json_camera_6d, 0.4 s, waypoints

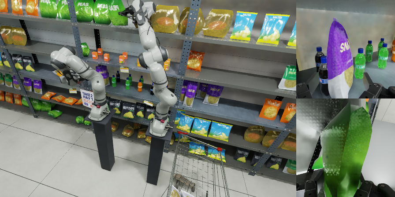R -245 -788 1387, -85 -16 50, -45 70 -55, 64. L -674 -265 1840, 72 -22 66, 68 44 -59, 83. Camera 1415, 6 -83 -56
{"right": {"position": [-0.245, -0.788, 1.387], "rotation": [0.266, 0.694, 0.669, -0.453, 0.703, -0.548], "gripper": 0.064}, "left": {"position": [-0.674, -0.265, 1.840], "rotation": [0.163, -0.870, -0.465, 0.678, 0.441, -0.588], "gripper": 0.083}}

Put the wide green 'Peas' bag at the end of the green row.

{"right": {"position": [-0.245, -0.787, 1.401], "rotation": [0.266, 0.691, 0.672, -0.451, 0.705, -0.547], "gripper": 0.063}, "left": {"position": [-0.675, -0.265, 1.840], "rotation": [0.162, -0.870, -0.465, 0.678, 0.441, -0.588], "gripper": 0.084}}
